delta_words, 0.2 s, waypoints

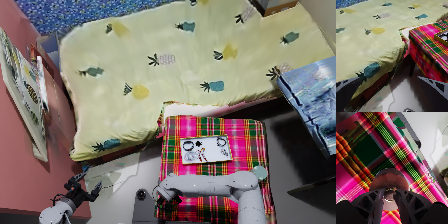R 0 1307 158, 0 100 1, -74 0 68, 18. L -363 1107 197, 33 59 74, 91 2 -42, 79. Camera 1357, -1 90 44, 100 1 0

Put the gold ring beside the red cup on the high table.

R down 4 near 1 tipaway 0 close 6
